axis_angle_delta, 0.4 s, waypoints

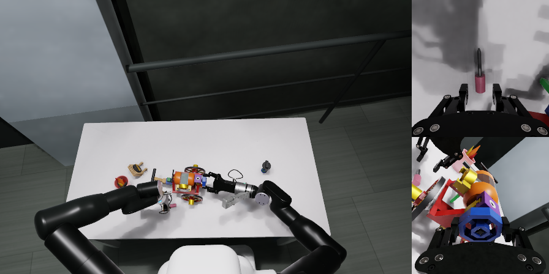R 420 -24 125, 33 93 -18, 66 -9 75, 54. L 344 156 63, 3 -12 -99, 100 10 1, 30. Camera 50 -2 1277, 46 -3 -89, -6 -100 0

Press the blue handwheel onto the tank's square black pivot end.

right position: -0.1 0.1 -0.1; rotation: 0.16 0.99 0.05 7.4; gripper: 3.8
left position: 0.1 -0.1 -1.5; rotation: -0.12 0.83 0.54 0.5; gripper: 3.0
